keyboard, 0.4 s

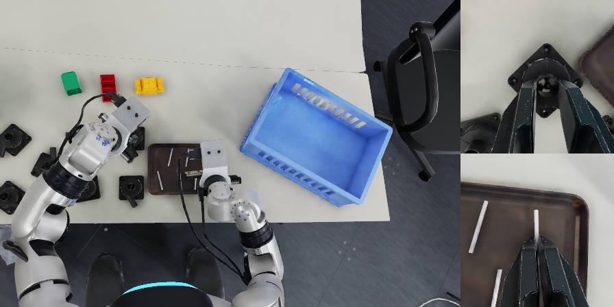R 107 842 160, -4 80 60, 99 -5 14, 2. L -66 811 206, 29 91 30, 75 -2 -66, 17. Camera 860, 18 96 21, 98 -18 0

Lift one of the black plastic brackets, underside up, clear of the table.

R> a7 r36 w5 i18 q11 l16 x2 L> r32 s6 k3 q2 l21 x17
